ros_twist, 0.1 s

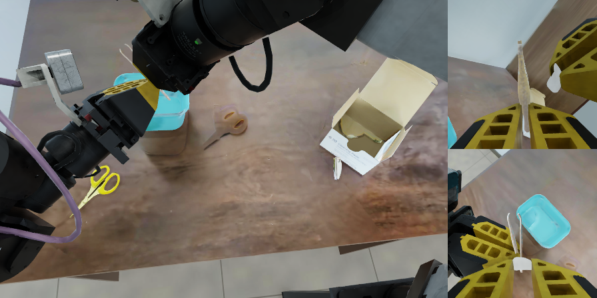R 304 26 259, 36 48 -80, 77 -64 -4, 14. L 300 45 212, 63 -77 13, -63 -41 66, 4. Camera 62 -3 547, 40 -10 -91, -12 -99 6

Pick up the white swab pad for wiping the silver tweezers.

right_twist: {linear: {x: 0.000, y: 0.000, z: 0.000}, angular: {x: 0.00, y: 0.00, z: 0.00}}
right_gripper: {position: 0.000}
left_twist: {linear: {x: 0.014, y: 0.013, z: 0.012}, angular: {x: -0.02, y: -0.04, z: 0.09}}
left_gripper: {position: 0.000}
